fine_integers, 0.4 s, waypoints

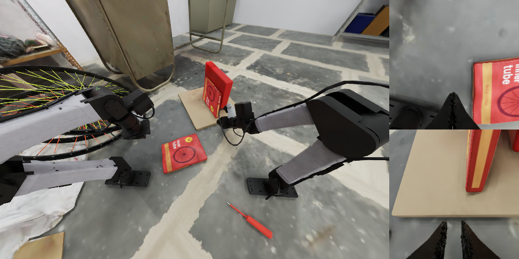R 342 -119 58, 56 54 -62, 43 -84 -34, 19. L 158 255 149, 21 8 -97, 28 -96 -2, 2. Camera -105 -5 569, 60 5 -80, 6 -100 -2
34226,-11865,5815,-24235,-3887,-9691,1852,15812,25543,14853,-30396,-4266,-3466,180

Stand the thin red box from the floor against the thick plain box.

26485,-9260,6237,-23816,-4883,-2110,0,12723,23057,9790,-30272,-6294,-4394,38
